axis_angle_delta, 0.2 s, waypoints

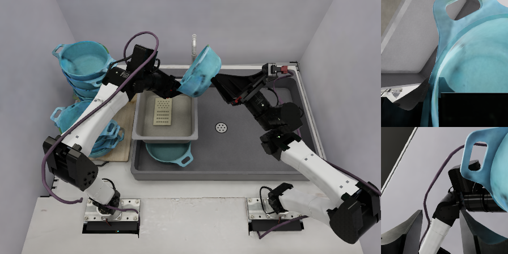R 247 -59 470, 60 65 46, 50 15 -85, 40. L 341 45 312, 49 -54 -68, 55 -42 73, 9. Camera -190 30 975, 50 -2 -87, -1 -100 2

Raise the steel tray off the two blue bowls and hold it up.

right position: 0.9 -1.2 -4.2; rotation: -0.69 0.64 -0.35 11.4; gripper: 4.1
left position: -1.7 3.9 0.9; rotation: 0.76 -0.60 0.25 5.8; gripper: 0.0
